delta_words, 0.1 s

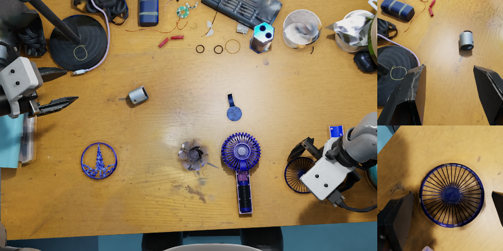R 188 693 -10, -36 87 -34, -68 0 73, 79. L -252 600 147, 71 62 35, 44 1 -90, 47. Camera 714, -6 99 12, 100 6 0

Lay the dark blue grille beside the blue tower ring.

R right 1 down 8 ccw 1 open 1 L right 0 tipaway 0 close 1
